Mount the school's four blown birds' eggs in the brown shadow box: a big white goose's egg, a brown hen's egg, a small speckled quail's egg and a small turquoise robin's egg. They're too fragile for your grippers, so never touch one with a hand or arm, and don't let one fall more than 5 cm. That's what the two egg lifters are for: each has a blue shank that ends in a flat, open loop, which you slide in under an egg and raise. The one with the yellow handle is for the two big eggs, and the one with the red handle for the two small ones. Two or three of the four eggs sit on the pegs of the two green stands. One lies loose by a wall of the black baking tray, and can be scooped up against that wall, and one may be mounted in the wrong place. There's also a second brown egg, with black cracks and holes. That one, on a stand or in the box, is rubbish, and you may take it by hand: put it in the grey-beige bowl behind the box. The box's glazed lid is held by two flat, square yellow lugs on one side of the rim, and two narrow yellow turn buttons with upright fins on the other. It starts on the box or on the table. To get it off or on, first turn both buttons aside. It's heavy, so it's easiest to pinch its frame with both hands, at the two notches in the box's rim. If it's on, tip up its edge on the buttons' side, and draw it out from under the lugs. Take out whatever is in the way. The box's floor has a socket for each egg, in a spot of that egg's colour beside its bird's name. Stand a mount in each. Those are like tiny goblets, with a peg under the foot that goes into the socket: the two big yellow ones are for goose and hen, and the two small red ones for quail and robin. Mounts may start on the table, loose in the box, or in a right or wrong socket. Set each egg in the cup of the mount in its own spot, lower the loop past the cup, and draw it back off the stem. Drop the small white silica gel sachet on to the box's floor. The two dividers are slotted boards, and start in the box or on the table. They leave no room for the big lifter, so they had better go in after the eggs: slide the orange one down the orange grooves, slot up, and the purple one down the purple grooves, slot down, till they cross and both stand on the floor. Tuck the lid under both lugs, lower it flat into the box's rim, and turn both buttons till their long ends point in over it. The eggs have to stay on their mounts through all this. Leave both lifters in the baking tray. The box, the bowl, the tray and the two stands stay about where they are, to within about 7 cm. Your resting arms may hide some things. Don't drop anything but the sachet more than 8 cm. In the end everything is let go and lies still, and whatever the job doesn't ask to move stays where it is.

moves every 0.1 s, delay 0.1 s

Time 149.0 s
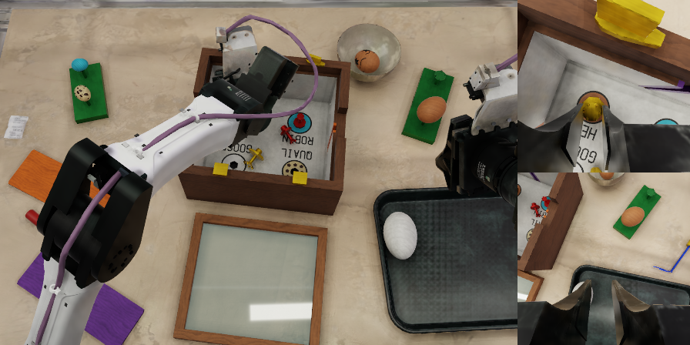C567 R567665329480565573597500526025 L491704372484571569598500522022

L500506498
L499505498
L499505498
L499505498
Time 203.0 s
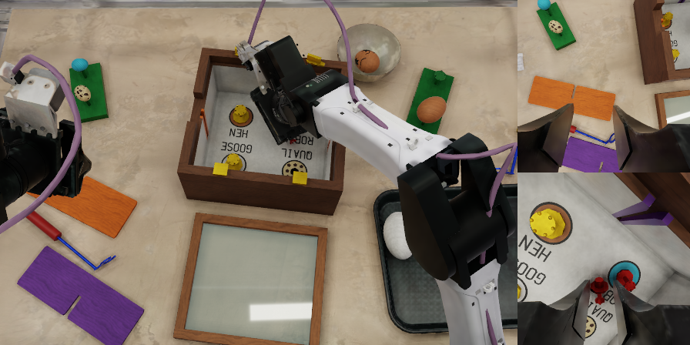C567 R511707363482587546585490552026 L433665329519565574597501475048

R501500499500500500492
R500500499500500500492
R500500499500500500492
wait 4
R500491497 L508498495503503501500
R500482494 L515497489506505501500
R501469492499500499490 L523496483510507503500
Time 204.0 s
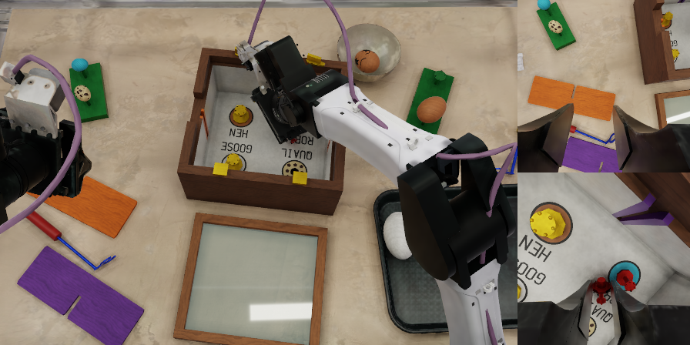C567 R511707363482587546585490552022 L433666328519565574597501474048

R503456489 L527492481514508503500
R497445483496502505490 L527488483517507504500
R488436480494505511490 L525488486517506503500
R485443484496505512490 L516490493513503502500
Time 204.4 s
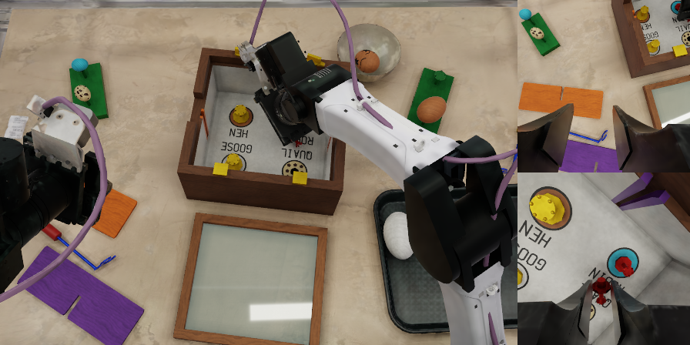C567 R513703359484589542585491552022 L443665320526558577593508463048

R481446479492508514490 L515490494513502502500
R480451472488509516490 L516491492514501502500
R482459474489508514490 L516493493512502502500
R479456471487509515490 L517490491514502501500
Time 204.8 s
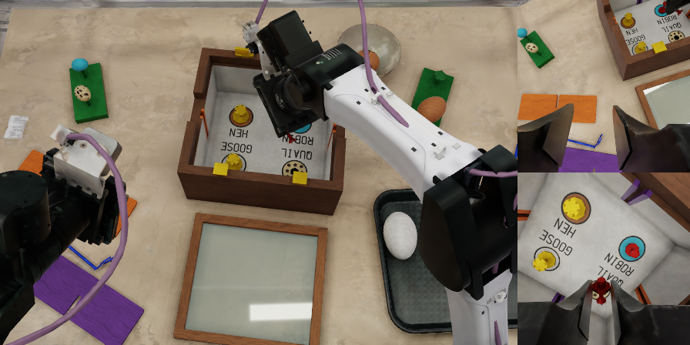C567 R509692355477590536588504547022 L450664315531551581589515457048

R477451467486510516490 L516487492515501501500
R480455474489508514490 L512491494512500501500
R479455471487509515490 L515490491513501501500
R479456467484510515490 L514488492514500500500
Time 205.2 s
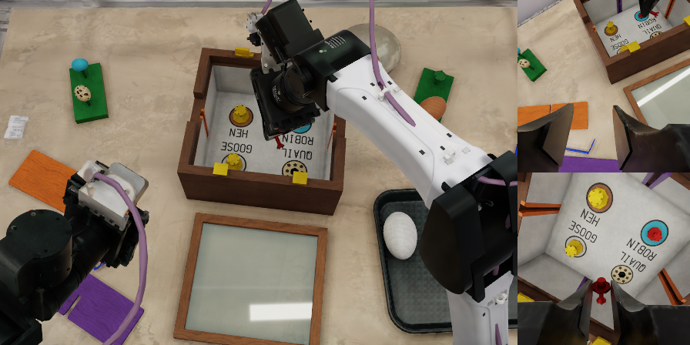C567 R505685349469591527590519538022 L456663310536543583585522452048

R476453463481512516490 L521489487517502501500
R474452461480513517490 L524489485517503502500
R474457458477513516490 L521486487518501502500
R475461457476514515490 L519484488519500502500
